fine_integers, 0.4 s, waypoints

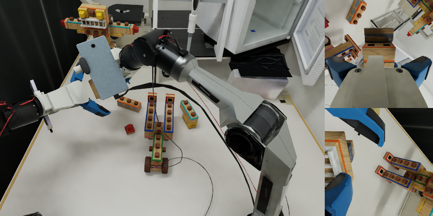R 412 110 230, 47 48 -74, 64 40 66, 28. L 387 144 209, 71 -62 -32, 64 41 65, 59. Camera -136 -16 705, 66 -5 -75, -3 -100 5
41188,10987,22968,12597,24440,10154,2849,38707,14435,20853,12708,14013,257,5928

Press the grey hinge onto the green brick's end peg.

41098,10832,22863,12632,24444,10131,4796,38706,14433,20690,12663,14063,161,1889
